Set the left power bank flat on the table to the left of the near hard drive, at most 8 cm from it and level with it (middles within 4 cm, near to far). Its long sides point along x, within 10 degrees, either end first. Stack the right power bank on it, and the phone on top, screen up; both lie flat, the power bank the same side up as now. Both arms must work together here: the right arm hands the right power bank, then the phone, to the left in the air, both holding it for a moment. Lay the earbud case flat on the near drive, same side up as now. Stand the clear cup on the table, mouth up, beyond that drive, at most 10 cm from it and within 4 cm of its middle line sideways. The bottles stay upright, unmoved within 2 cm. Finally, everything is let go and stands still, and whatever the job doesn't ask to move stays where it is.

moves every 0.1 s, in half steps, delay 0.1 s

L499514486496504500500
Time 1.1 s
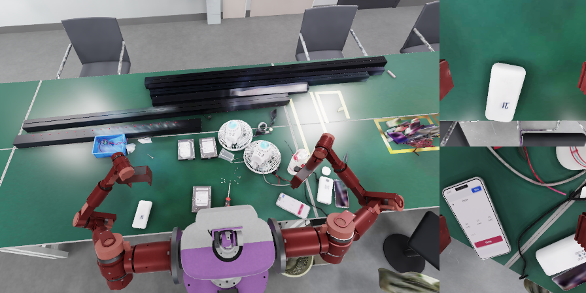C560 R599788366499600499573501568092e667761332 L395786362500600501600500508092e345768313

R500498502 L501528470490508499500
R500498504 L499550448482514498500e462486456
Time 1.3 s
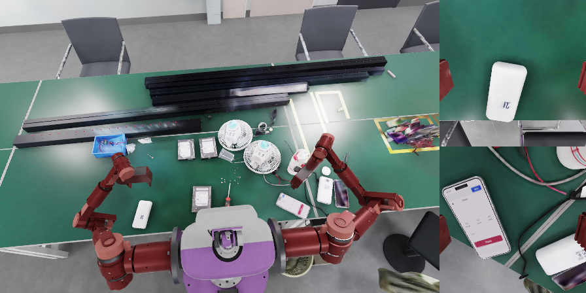C560 R599788366499600499573501568092e667761332 L395788360500600499600500506092e345768312

R500498502 L496568431478518498500e453480443
L493572425476518500500
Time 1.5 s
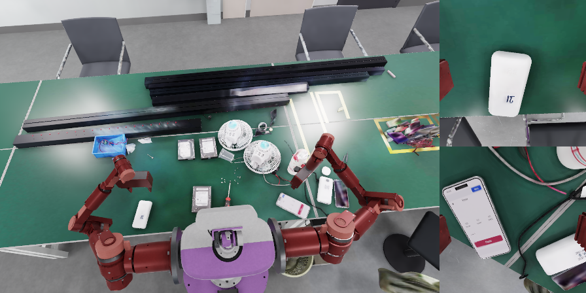C560 R599788366499600499573501568092e667761332 L394794354500600492600500500092e341767307

L495572425476520502500
L497556444482516500500
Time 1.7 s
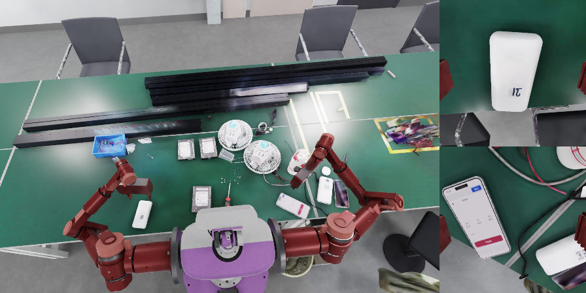C560 R599788366499600499573501568092e667761332 L393802346498598483600501493092e339768302

L500538458488510499500e482486478
L502518478494504499500e483482490
